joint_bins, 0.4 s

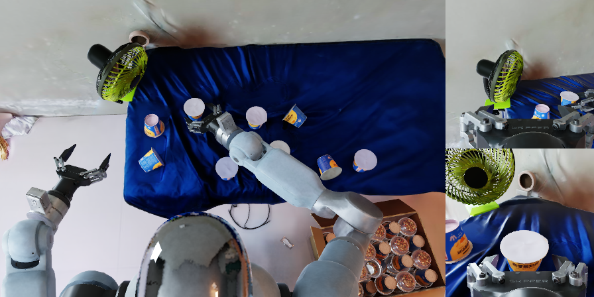R joints -15 62 -36 85 54 -21 12, 639 66 32, 68 56 -46, 64 -77 0, 87. L joints 96 -62 -71 -134 -40 34 23, 415 328 209, 91 -26 -31, -27 -96 2, 104. Camera -3 -31 1159, 41 0 -91, 1 -100 0

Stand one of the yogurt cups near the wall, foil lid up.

129 128 128 128 130 124 129 111 128 128 128 128 128 128 128 255
